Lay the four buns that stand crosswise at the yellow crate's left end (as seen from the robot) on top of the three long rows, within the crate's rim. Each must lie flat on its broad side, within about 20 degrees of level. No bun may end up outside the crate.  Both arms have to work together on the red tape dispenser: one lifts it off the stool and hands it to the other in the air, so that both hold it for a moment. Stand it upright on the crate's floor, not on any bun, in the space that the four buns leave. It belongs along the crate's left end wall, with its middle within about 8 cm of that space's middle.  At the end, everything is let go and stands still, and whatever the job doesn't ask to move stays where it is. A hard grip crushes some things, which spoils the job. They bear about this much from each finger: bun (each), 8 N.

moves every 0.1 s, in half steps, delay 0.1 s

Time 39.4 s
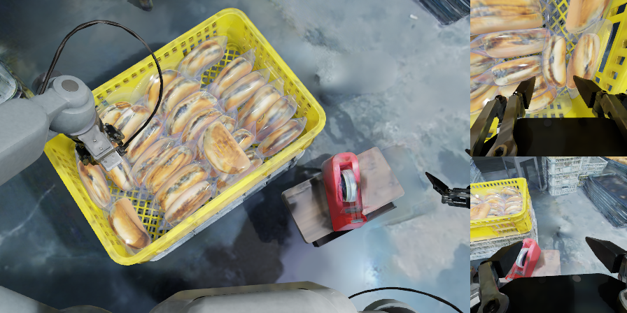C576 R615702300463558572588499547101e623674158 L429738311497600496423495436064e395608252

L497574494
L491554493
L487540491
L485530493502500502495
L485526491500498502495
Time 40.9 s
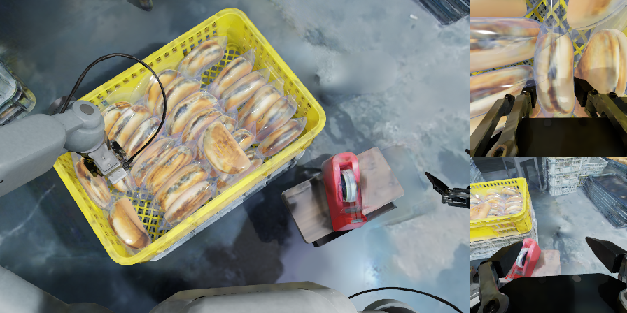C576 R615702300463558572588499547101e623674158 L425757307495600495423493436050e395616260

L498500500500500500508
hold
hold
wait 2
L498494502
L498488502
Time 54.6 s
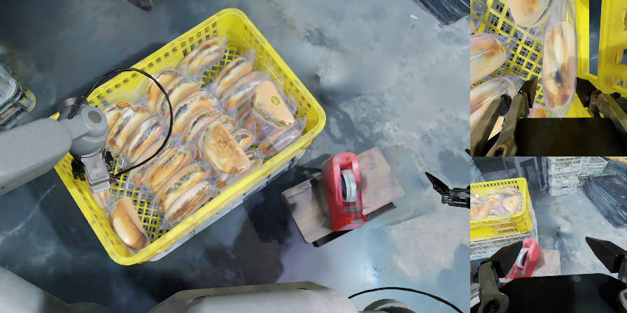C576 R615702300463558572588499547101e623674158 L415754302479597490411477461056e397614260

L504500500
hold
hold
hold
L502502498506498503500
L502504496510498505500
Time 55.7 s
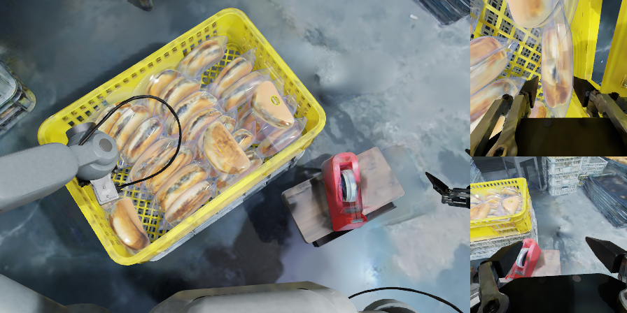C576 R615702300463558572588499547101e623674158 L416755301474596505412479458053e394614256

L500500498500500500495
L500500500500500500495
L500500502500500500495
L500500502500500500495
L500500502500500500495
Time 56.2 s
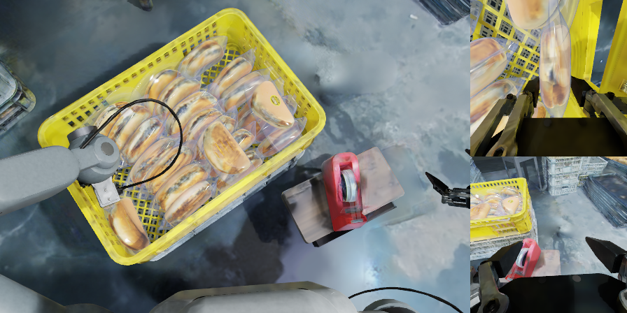C576 R615702300463558572588499547101e623674158 L416755300474596505412478458047e394614256

L500500502500500500495
L500500500500500500495
L500500500500500500495
L500500500500500500508
hold
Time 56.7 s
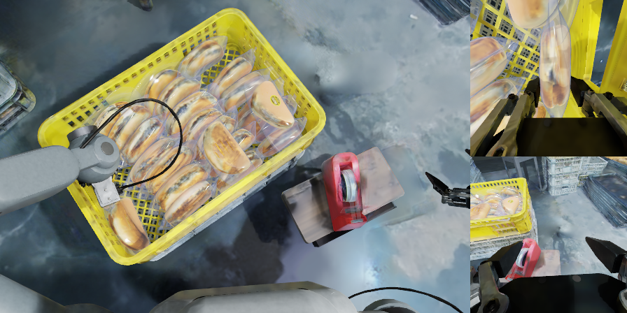C576 R615702300463558572588499547101e623674158 L416755300474596506412478458044e394614256

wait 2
L500496502
L499492506
L497480514
L494472520
L494460524
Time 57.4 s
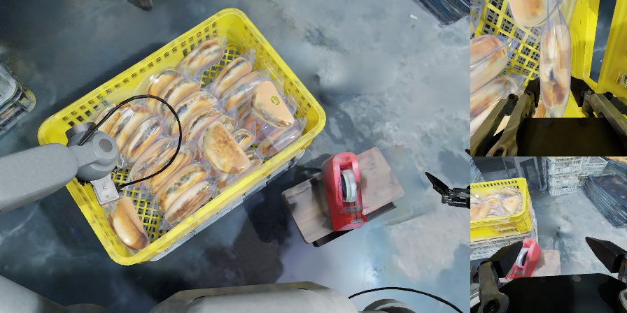C576 R615702300463558572588499547101e623674158 L416753301474596505412478458044e394613255

L494454522
L496458522
L496466518
L497478512
L499484508
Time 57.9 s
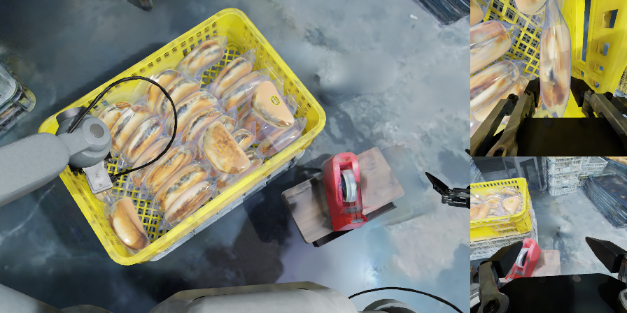C576 R615702300463558572588499547101e623674158 L415744305474596505412479458044e395609252

L500492502
L498496502
hold
hold
L500492502
L500486502
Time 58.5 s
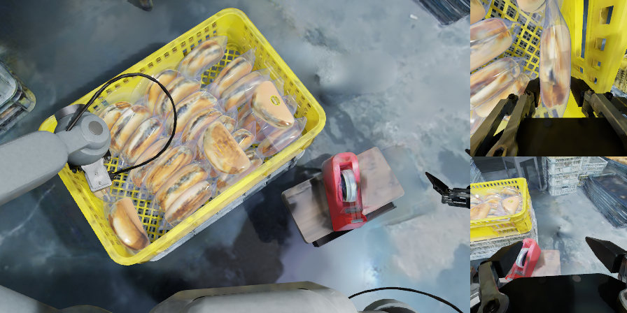C576 R615702300463558572588499547101e623674158 L415742306474596505412478458044e395608251

L503466508
L507446515
L521436532507498487500
L532436543515496471500
L531458541520494460500
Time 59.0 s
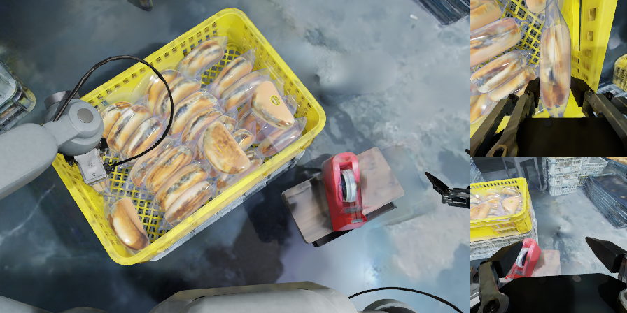C576 R615702300463558572588499547101e623674158 L419732309480598507411485457044e393606245

L529476537520492454500
L524492526518490451500
L524492528520492452500
L524496524521492450500
L524496524519492449500
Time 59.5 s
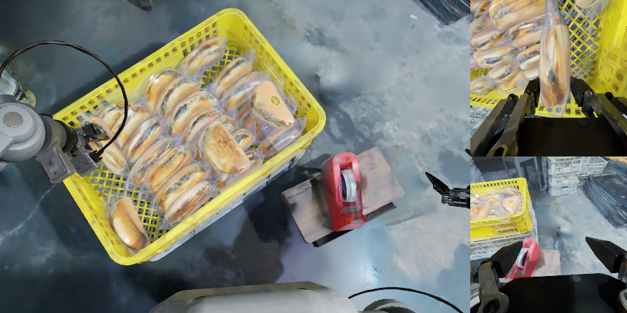C576 R615702300463558572588499547101e623674158 L427727318521595524417531453044e378624223

L522496524518490451500
L522496526520490452500
L526498526519492449500
L526500528519492449500e501590464
L525518530518492455500
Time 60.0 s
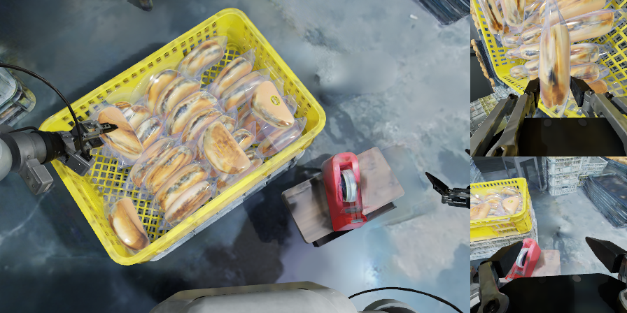C576 R615702300463558572588499547101e623674158 L434726324557570542443571458044e372653207

L534534529516492455500
L530548523508496475500e505342621
L522558520501498490500e506280663
L500544518e506258659
L487550507e511276648
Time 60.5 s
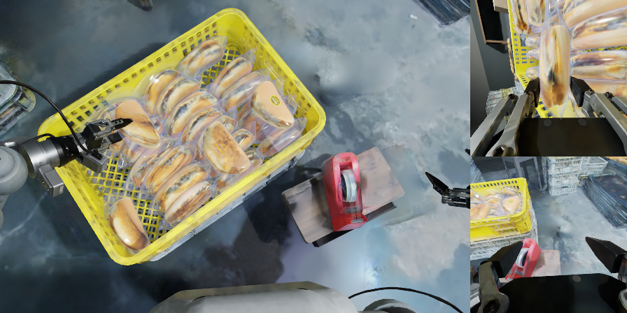C576 R615702300463558572588499547101e623674158 L443732330572550548464586464044e372665209

L482538502500494504500e514288634
L480526502500494504500e517298626
L480518500500496502516e520312618
L480516500502496502516e520324612
L478516498500496502521e521336606
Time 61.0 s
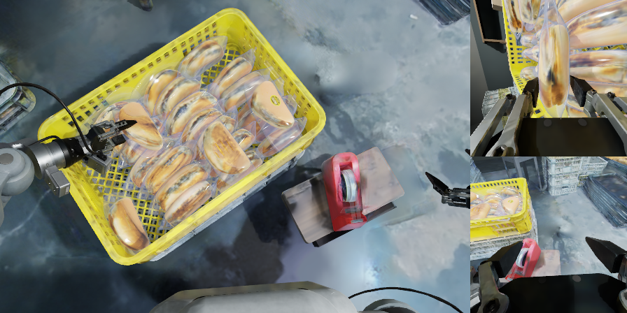C576 R615702300463558572588499547101e623674158 L443737330571550549464586463052e372656215

L480512498500498502512e521348602
L480508498500498502507e522360592
L474504500e521376578
L462506495499496508500e520400552
L454508494499494510500e512434521
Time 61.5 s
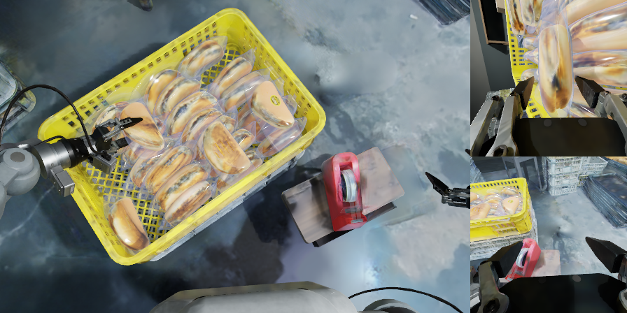C576 R615702300463558572588499547101e623674158 L445739330573549548466587464068e373644225

L474504498499496506500
hold
hold
hold
hold
L502500500
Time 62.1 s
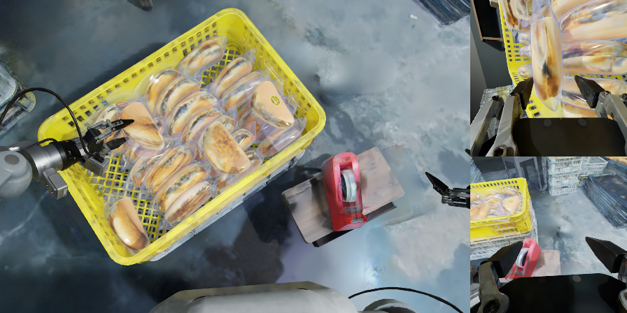C576 R615702300463558572588499547101e623674158 L441739330570551550464586463068e374637228

L504498502
L510494503502500500495
L514492505502500500495
L518494506504498498495
L518498506506498497495
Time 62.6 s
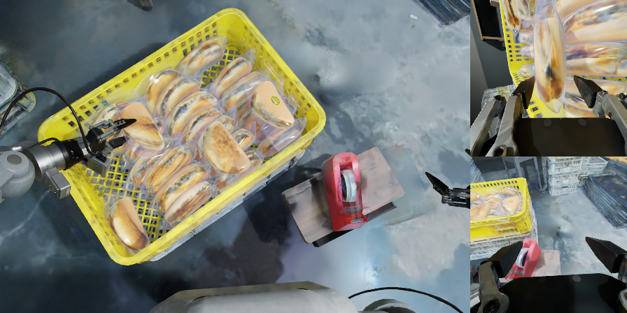C576 R615702300463558572588499547101e623674158 L442738331570551551464586463064e374637228

L518502502506498497495
L512504501504498496495
L510500501502498496495
L506502501502500498495
L504500500502500500495
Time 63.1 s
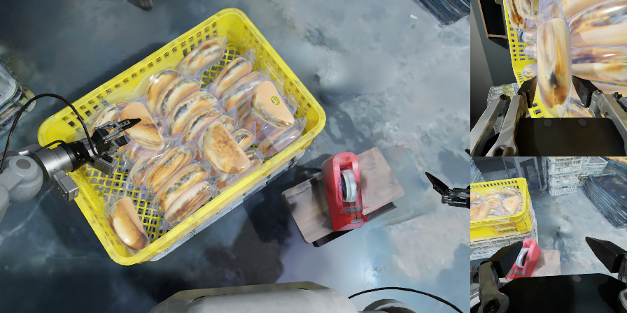C576 R615702300463558572588499547101e623674158 L445738331570547554467588466057e374638228

L500502500500500502495
L500500500500500500495
L500498500500500500495
L500500500500500500495
L500500500500500500495
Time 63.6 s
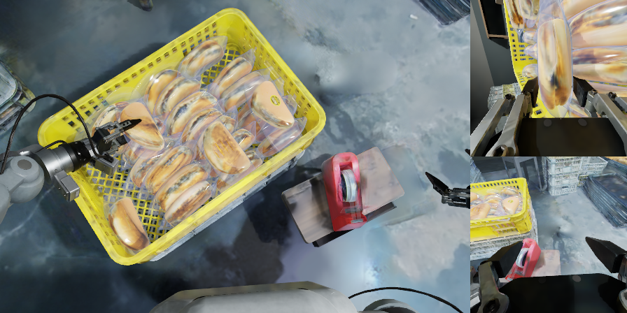C576 R615702300463558572588499547101e623674158 L446738331570547554467588467049e374638229

L500500498500500500495
L500500500500500500495
L500500500500500500495
L500500500500500500508
hold
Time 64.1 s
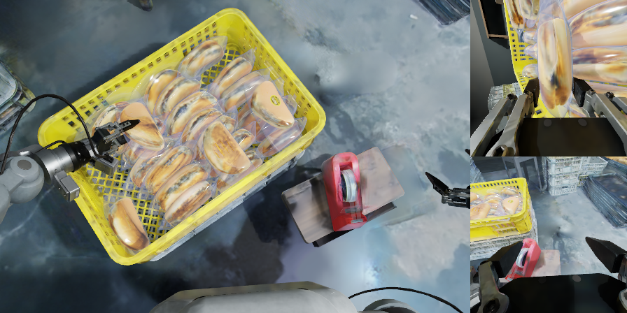C576 R615702300463558572588499547101e623674158 L446738331570546555467588467046e374638228

hold
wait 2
L498498500
L494496499500498502500
L486494497500494504500
L480490496502492504500
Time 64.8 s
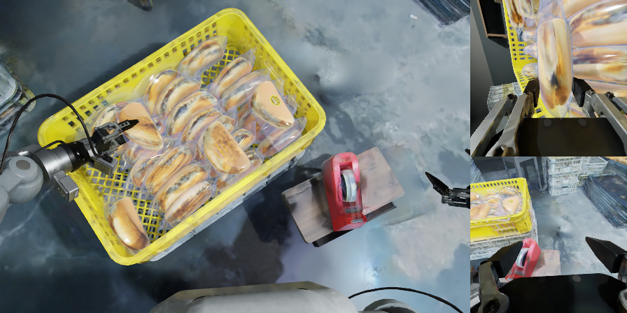C576 R615702300463558572588499547101e623674158 L444738331569548555467588466046e374639227

L482496498
L488500501
L492502501
L494504499
L496504496500500500516
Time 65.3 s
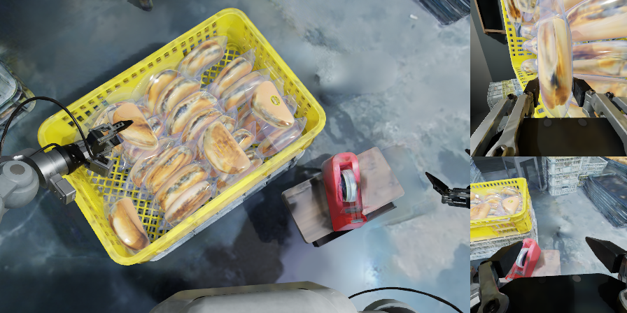C576 R615702300463558572588499547101e623674158 L441738331566548558466588466046e373640222

L496506496500500500516
L496506496498500500521
L496504496500500500512
L496502498500500500507
hold
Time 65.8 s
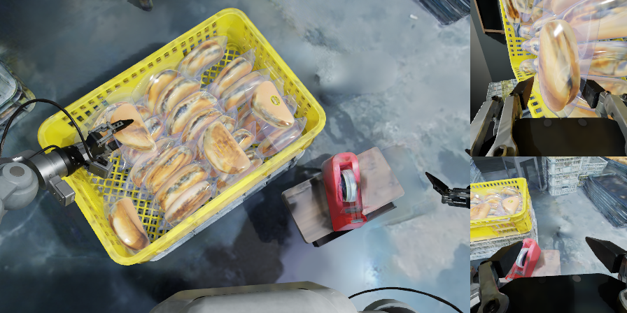C576 R615702300463558572588499547101e623674158 L440739330566548557466588466069e373641221

hold
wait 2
L496500498
L493500493498500502500
L479502482495500506500
L474498476495500506500
